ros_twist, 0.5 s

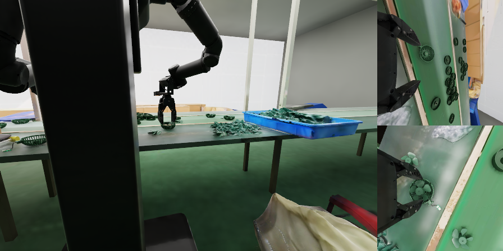R 326 -218 39, 0 0 -100, 43 -90 0, 72. L 466 328 109, 75 -23 -62, -27 -96 3, 108. Camera -598 -123 212, 95 -23 -20, -24 -97 0

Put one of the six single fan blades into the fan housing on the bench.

right_twist: {linear: {x: 0.000, y: 0.000, z: 0.001}, angular: {x: 0.01, y: -0.01, z: 0.01}}
right_gripper: {position: 0.086}
left_twist: {linear: {x: 0.000, y: 0.000, z: 0.000}, angular: {x: 0.00, y: 0.00, z: 0.00}}
left_gripper: {position: 0.108}
